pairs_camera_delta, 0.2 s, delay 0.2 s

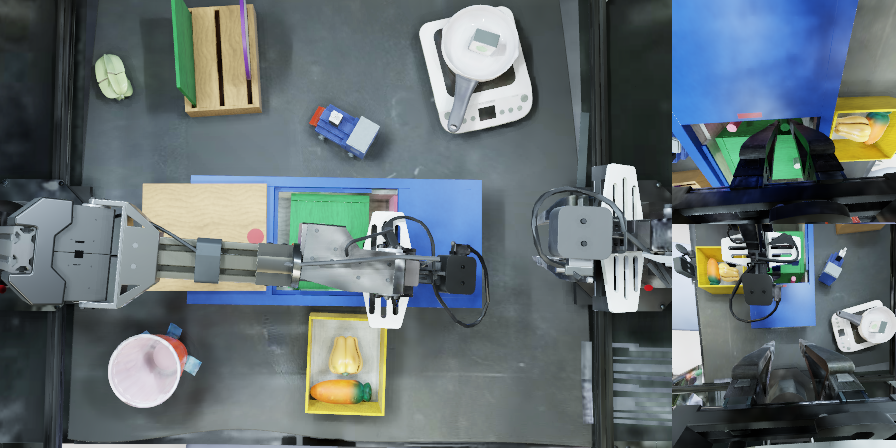R 245 20 626, -49 5 87, 2 -100 7, 36. L 62 65 776, 5 6 100, -3 100 -6, 13. Camera 848, 1 -6 -100

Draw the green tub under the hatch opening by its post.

R: position x=-3 y=+1 z=+6 rotation rx=+0.2 ry=+1.5 rz=-0.2 grip=-1 | L: position x=+9 y=-2 z=-14 rotation rx=+0.4 ry=+2.5 rz=-0.5 grip=-13
